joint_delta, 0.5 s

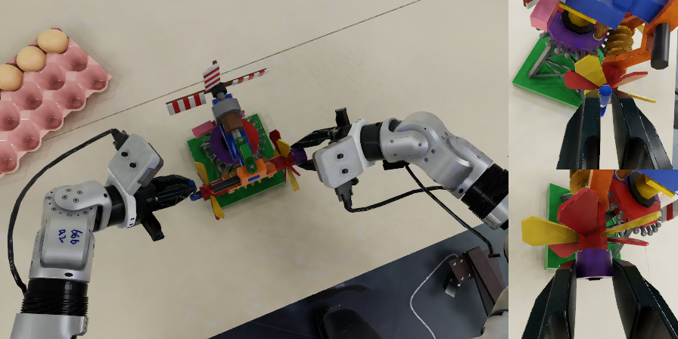R joints -56 -63 46 8 23 -7 47, 337 -88 110, 31 73 -61, 87 5 49, 24. L joints -81 58 -62 24 -64 33 -57, 337 81 145, 10 -82 -56, -90 -31 30, 8. Camera 141 53 829, 26 -9 -96, -33 -94 0

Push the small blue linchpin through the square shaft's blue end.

R500500500500500500500476 L504500508497495493504492
